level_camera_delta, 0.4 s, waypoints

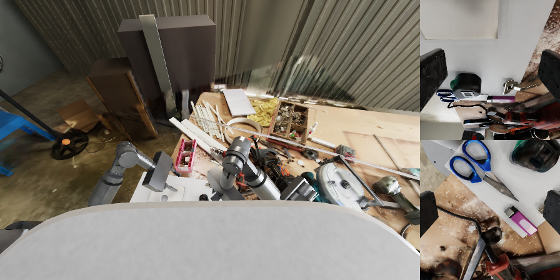R 51 676 184, -4 100 -3, -59 0 80, 87. L -171 723 283, 47 88 -7, 13 1 99, 72. Base. Camera 833, 0 79 61, 100 0 0

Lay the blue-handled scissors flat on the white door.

R499498499500499500499 L500500500500500500499 B500500500
